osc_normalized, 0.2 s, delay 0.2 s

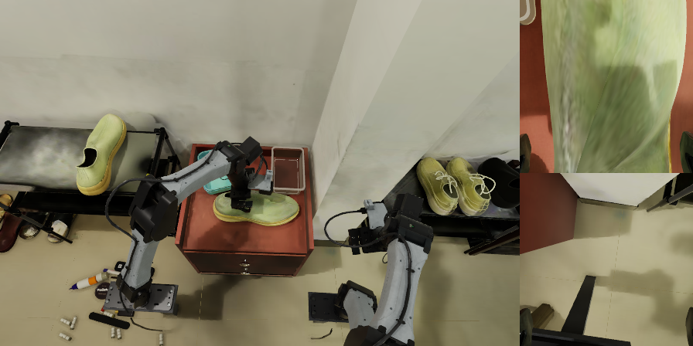R 166 -354 529, 25 4 -97, 17 -99 0, 97. L 320 1 452, -8 -25 -96, -100 1 8, 97. Camera -103 -37 1345, 50 0 -86, 5 -100 2

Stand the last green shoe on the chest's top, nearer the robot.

[0.000, 0.000, 0.000, 0.000, 0.000, 0.000, -1.00, 0.024, 0.036, 0.241, -0.043, -0.025, 0.048, -0.99]
